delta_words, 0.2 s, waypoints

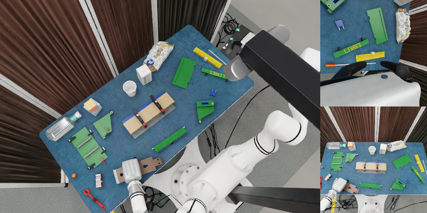R 365 924 612, -49 86 16, -67 -49 56, 27, tips -10 75 129, -8 125 135, -15 88 81, -33 87 76, -52 92 73. L -115 1169 72, 13 99 4, -33 0 94, 71, tips -7 55 139, -7 143 147, 6 89 89, 23 90 84, 42 97 82. Camera 1201, 0 94 33, 100 0 0

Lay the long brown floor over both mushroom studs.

R tipaway 0 open 5t500500500i500499500 L left 3 up 6 away 2 tipaway 0 close 47t500500500i500500500m500500500
